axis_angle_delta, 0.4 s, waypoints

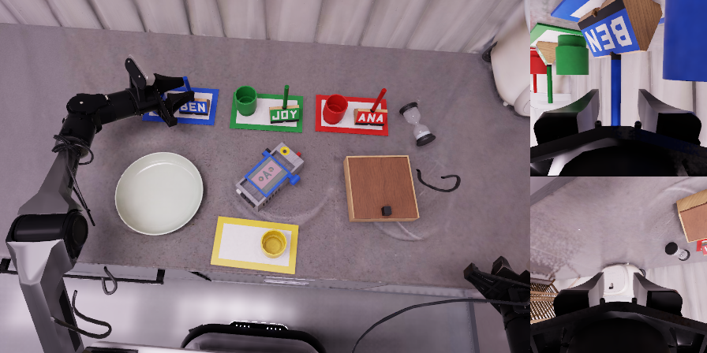R 224 -430 192, 67 -38 -64, 49 87 0, 35. L 614 184 91, 57 -75 -34, 80 61 -1, 39. Camera 152 -26 762, 35 1 -94, 5 -100 1

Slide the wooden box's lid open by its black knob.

right position: 0.0 0.0 0.0; gripper: 3.6
left position: -10.8 9.7 3.2; rotation: 0.13 0.49 0.86 25.5; gripper: 4.0
